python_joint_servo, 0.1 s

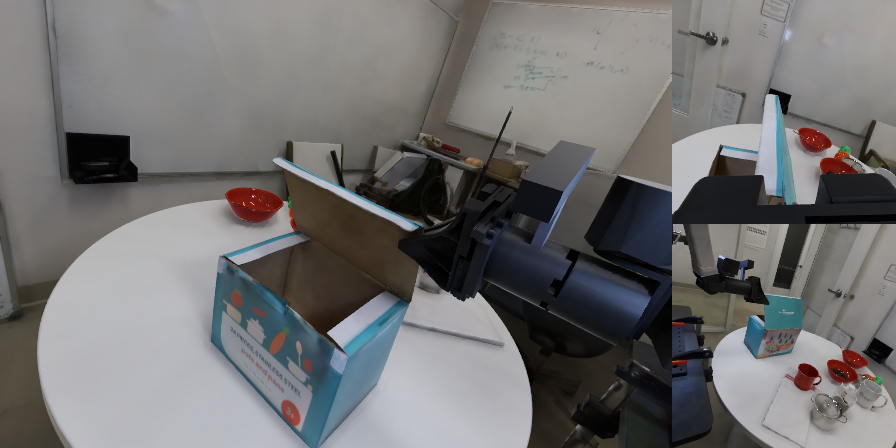R joints 18 110 37 71 17 -18, 464 89 264, 100 3 -4, 4 -95 32, 9. Camera 321 420 419, 56 -72 -40, -70 -68 24
arm.servo_j([0.321, 1.913, 0.638, 1.233, 0.291, -0.314])
arm.gripper.move(0.009)

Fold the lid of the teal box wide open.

arm.servo_j([0.190, 1.816, 0.617, 1.141, 0.126, 0.017])
arm.gripper.move(0.010)
